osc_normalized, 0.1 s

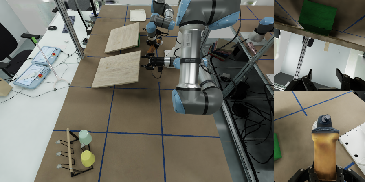R 243 -72 71, -18 -30 -94, -87 50 0, 54. L 369 294 229, 100 -7 -4, 5 96 -28, 75. Camera 374 1121 1000, 3 -57 -82, -100 -3 -1

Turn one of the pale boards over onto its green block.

[0.001, 0.001, 0.036, 0.003, 0.009, 0.008, 0.67, 0.006, 0.009, -0.001, 0.018, -0.026, -0.014, -0.71]
